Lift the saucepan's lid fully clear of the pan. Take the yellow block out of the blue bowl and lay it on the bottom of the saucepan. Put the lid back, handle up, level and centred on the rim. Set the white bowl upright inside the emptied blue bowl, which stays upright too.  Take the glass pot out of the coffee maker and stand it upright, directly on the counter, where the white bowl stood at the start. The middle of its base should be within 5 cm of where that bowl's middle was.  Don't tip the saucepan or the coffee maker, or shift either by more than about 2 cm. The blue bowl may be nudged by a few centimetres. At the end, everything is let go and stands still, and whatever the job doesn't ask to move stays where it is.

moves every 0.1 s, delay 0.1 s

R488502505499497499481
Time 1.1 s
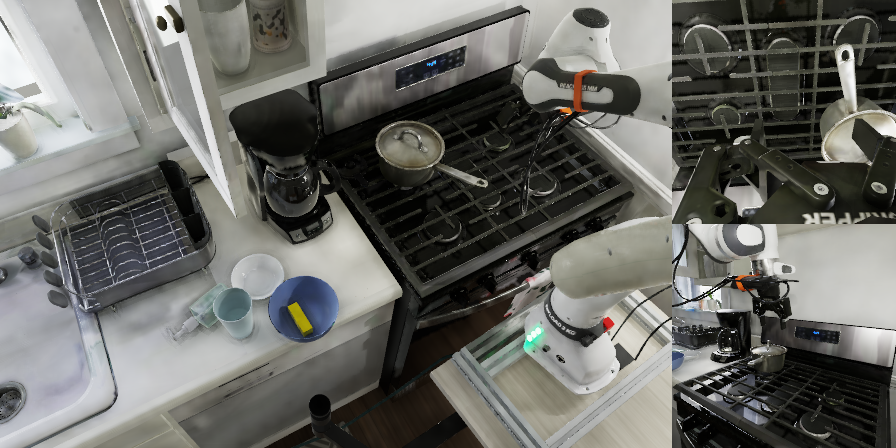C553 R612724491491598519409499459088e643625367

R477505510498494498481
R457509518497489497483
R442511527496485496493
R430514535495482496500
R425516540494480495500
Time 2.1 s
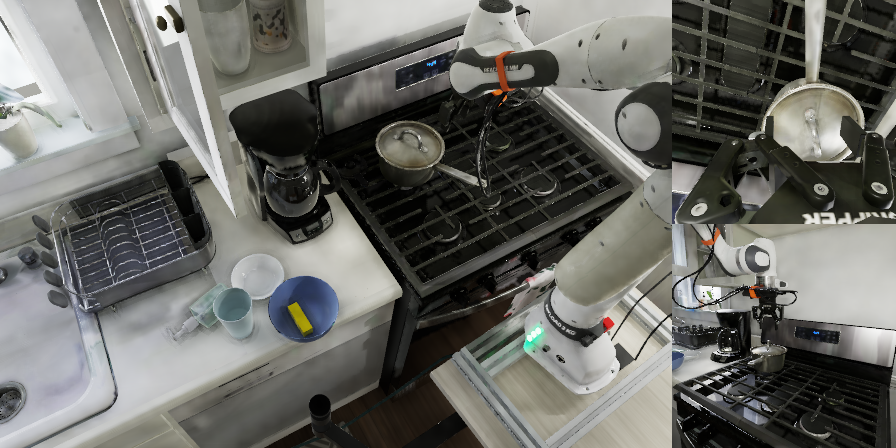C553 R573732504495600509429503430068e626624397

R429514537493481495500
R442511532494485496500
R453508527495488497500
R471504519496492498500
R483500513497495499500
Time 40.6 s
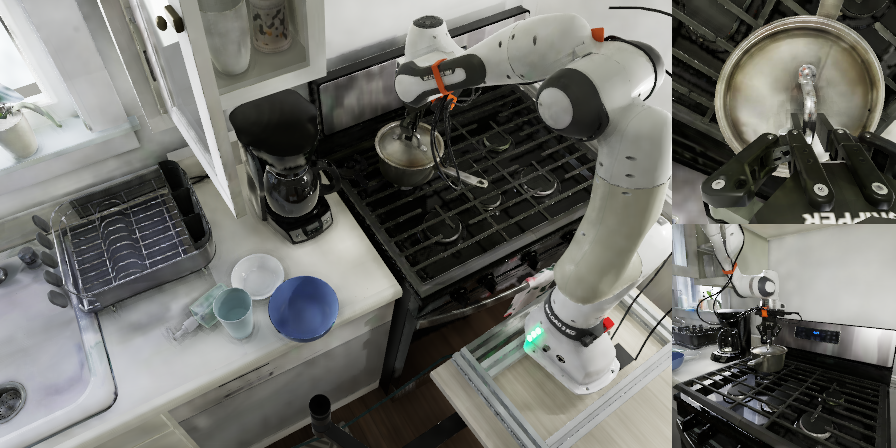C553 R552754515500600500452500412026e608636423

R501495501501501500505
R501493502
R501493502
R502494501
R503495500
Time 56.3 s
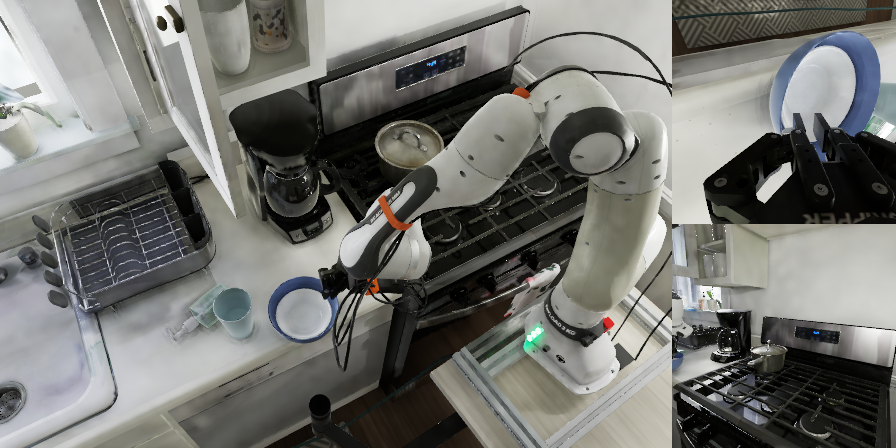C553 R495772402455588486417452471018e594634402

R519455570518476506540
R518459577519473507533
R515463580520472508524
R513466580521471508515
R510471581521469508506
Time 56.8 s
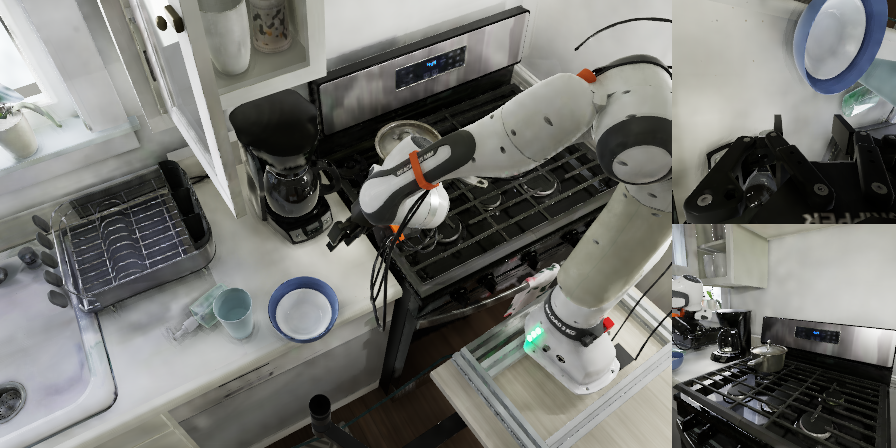C553 R501755428450586492433456440058e609627394

R506474583521468509500
R503481586522468509500
R501486589522468510500
R500494590522468510500
R497500592521468510500
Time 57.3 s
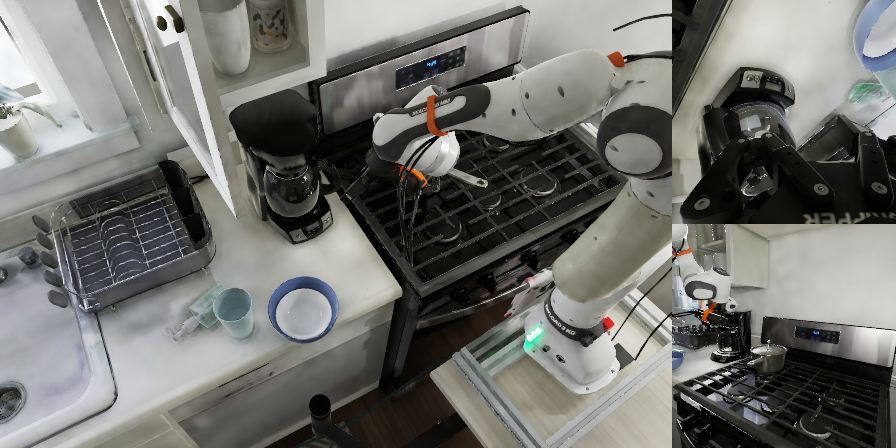C553 R507744457445583495465471411061e613626397

R484506584521468510500
R471508576521468510500
R459510553518472509500
R452510534515477509500
R461510521510485507500
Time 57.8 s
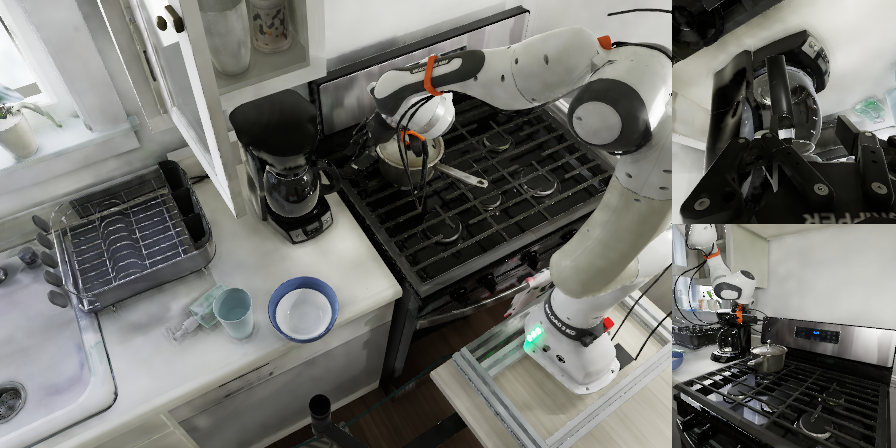C553 R505742481440579493502493400061e611630411

R472508515506491505500e486515524
R481507514504495504500e489511517
R487506513503497503500
R489506512502498503500
R491506512502498503500
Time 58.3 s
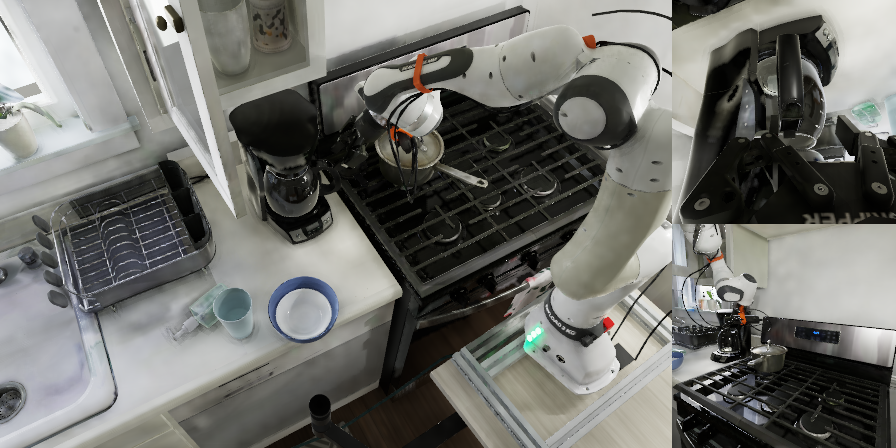C553 R498743482438578492511498401061e608633416

R492507511502499503500
R493506508
R495504505
R497501503
R499498502
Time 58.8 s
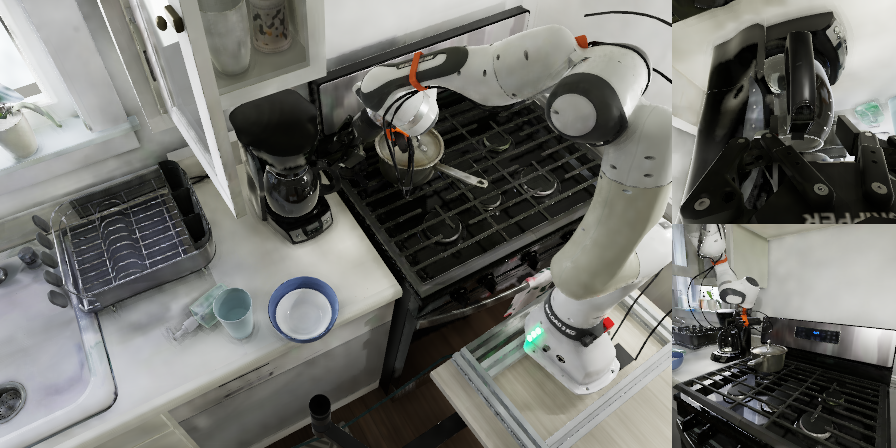C553 R496745485436576491513499401061e606635419

R500497500
R501498499
R501498498
R502499498
R502499498
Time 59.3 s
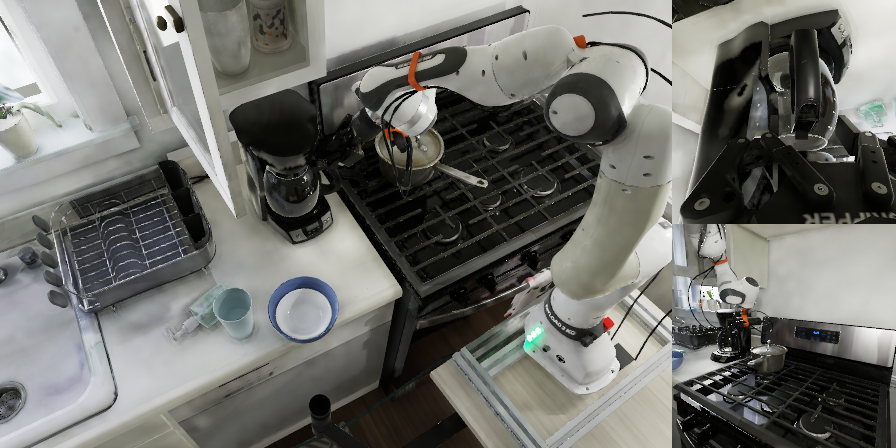C553 R496745486436576492512500401061e606635419

R503499498
R503499498
R503499498
R494510496500500499485
R485522494499499499485
R480529494499499499488
R476534495
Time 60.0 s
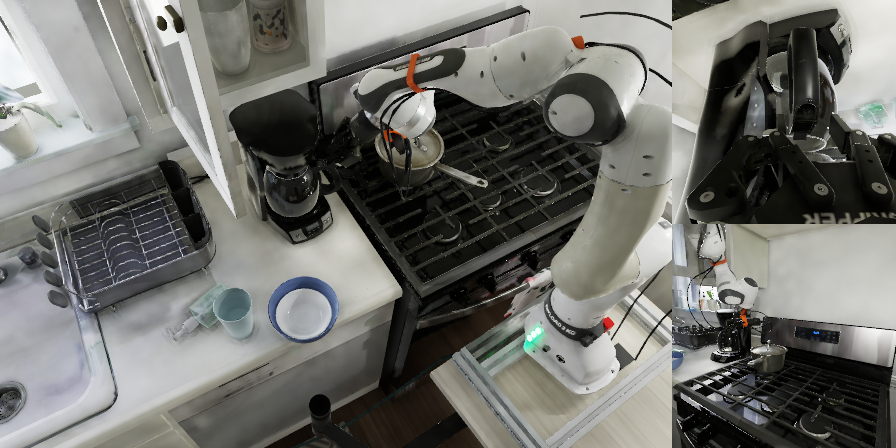C553 R494747484436577492513501401047e605636420

R477530500
R478525504
R483517506
R487510507
R490506507
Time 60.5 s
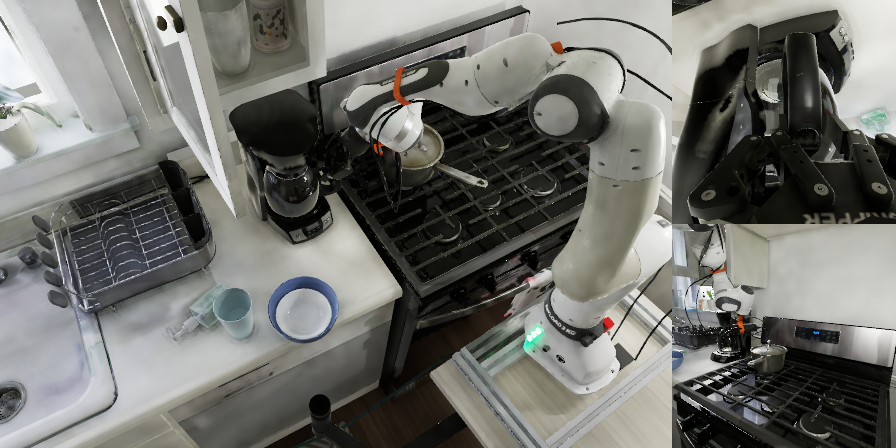C553 R490755482437577492513499401045e601640424

R492504507
R492504506
R493504505
R494505504
R496504503
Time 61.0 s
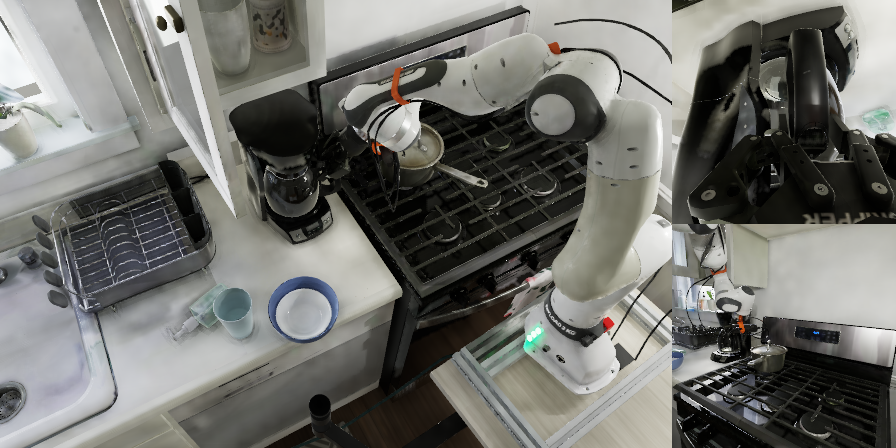C553 R488755483436577492512499401045e600641425

R497503502
R499501502
hold
R501499502
R501499502
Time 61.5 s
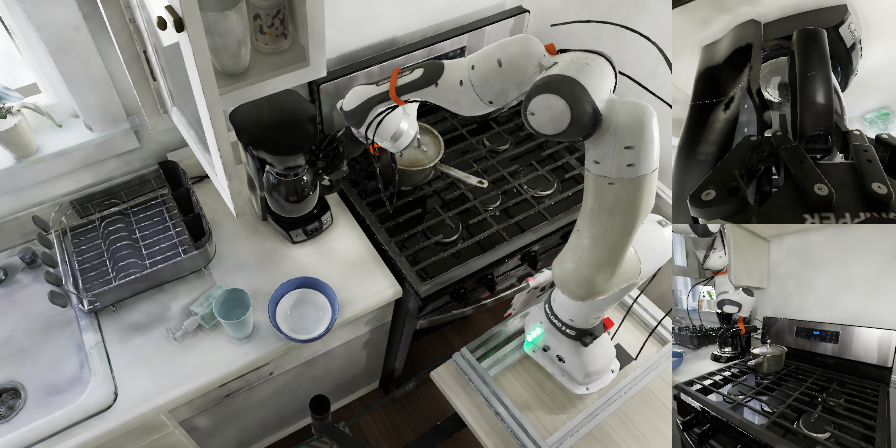C553 R487756483436577491513499401045e599642426

hold
hold
hold
hold
hold
R501499501500500500460
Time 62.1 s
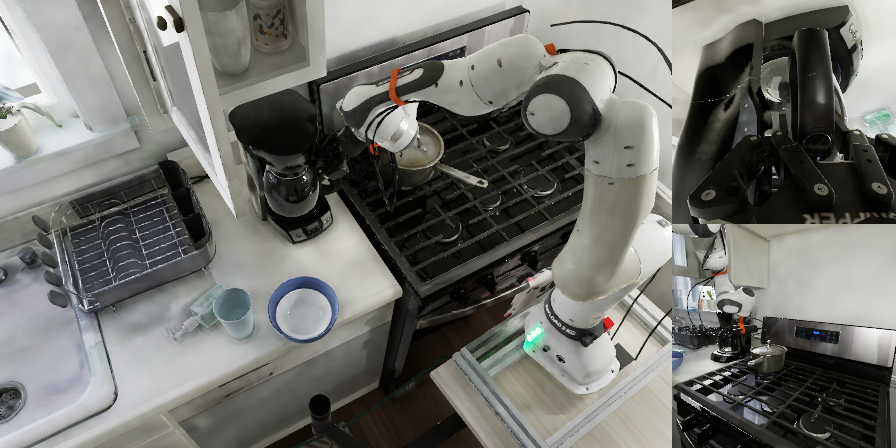C553 R487756483436577491514500401045e599642426

R501499501500500500460
R501499500500500500460
R502501498500500500467
R502502497499500500472
R502502497499500500472
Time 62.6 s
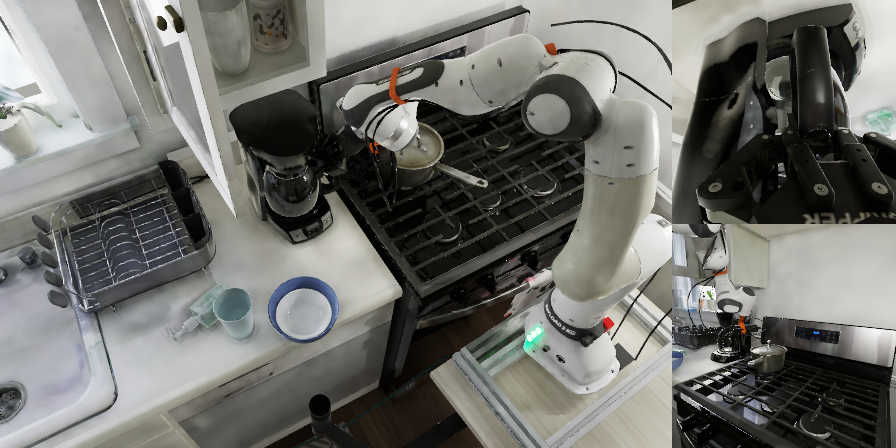C553 R487756484436577492513500401029e600642426

R502502497499500500472
R502502497
R502502497
R502501497
R502501497
R502501497
R501501497
R501501497
R501501497
R501498496
R501494496
R507493489
R512492482
R518492473
R522492468
R526491462
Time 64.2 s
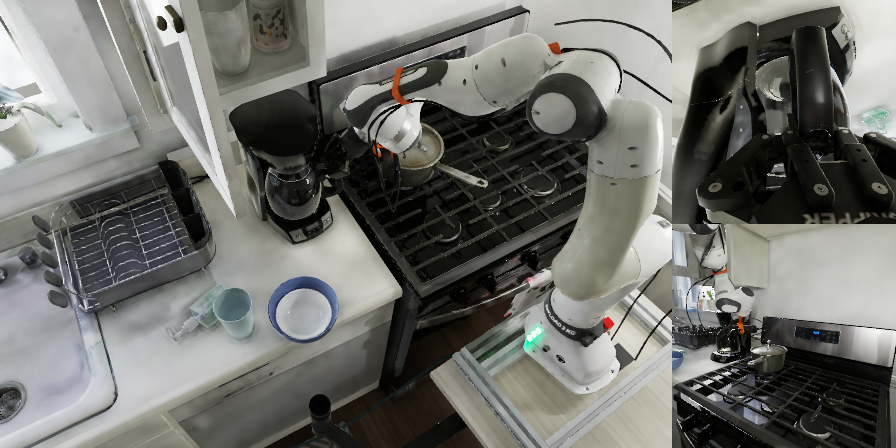C553 R489756481436576491512498401029e601640424

R530492457502498499490
R535492451503498499490
R540491447503499499490
R538482445503499499490
R534473445504499498490
